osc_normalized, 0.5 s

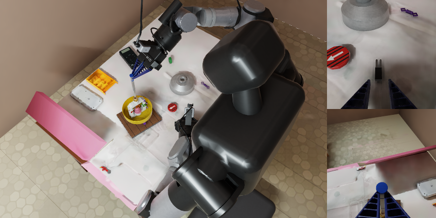R 440 3 336, 21 84 -50, 97 -24 0, 8. L 245 -131 34, 47 -71 -52, -83 -56 1, 28. Camera -42 415 1153, 32 -39 -86, -78 -62 -1

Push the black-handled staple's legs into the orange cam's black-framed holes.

[0.000, 0.000, 0.000, 0.000, 0.000, 0.000, 1.00, 0.067, -0.090, -0.129, 0.104, 0.064, -0.010, 0.44]
